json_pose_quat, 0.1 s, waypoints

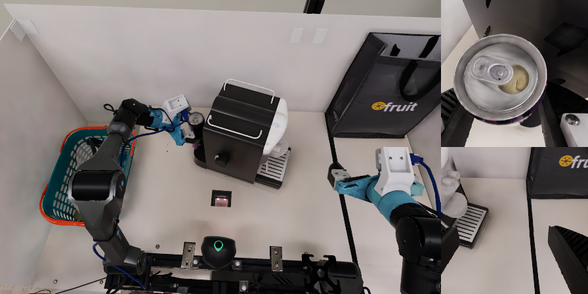R 206 -291 493, 79 -3 -62, 1 -100 5, 93. L 424 130 313, 29 -70 -65, -92 -38 0, 56. Camera -93 28 1072, 51 2 -86, 5 -100 1
{"right": {"position": [0.206, -0.291, 0.493], "rotation": [0.022, 0.899, 0.016, 0.437], "gripper": 0.093}, "left": {"position": [0.424, 0.130, 0.313], "rotation": [0.233, 0.756, -0.505, 0.345], "gripper": 0.056}}

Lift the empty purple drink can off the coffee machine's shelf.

{"left": {"position": [0.422, 0.144, 0.316], "rotation": [0.229, 0.766, -0.491, 0.346], "gripper": 0.050}}
